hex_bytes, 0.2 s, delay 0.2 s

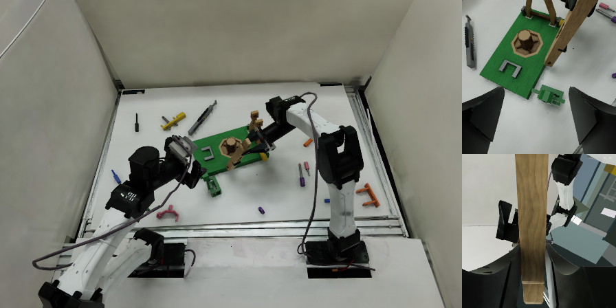R 17 744 478, -84 36 -40, 51 29 -81, 24. L -134 716 421, 63 34 70, 72 9 -69, 78. Camera 964, -2 85 53, 100 3 0

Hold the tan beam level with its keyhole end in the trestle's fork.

7F47F77FC8127FA7EAFFD8698CA9127497C78D01D7
